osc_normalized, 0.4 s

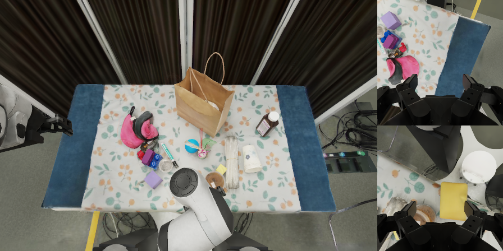R 215 -93 100, -12 -23 -97, -47 87 -15, 85. L 398 379 310, 0 0 -100, -27 96 0, 80. Camera 195 -40 882, 39 2 -92, 1 -100 -2

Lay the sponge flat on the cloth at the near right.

[-0.030, 0.027, -0.062, 0.016, -0.007, -0.028, -1.00, 0.000, 0.000, 0.000, 0.000, 0.000, 0.000, -0.88]
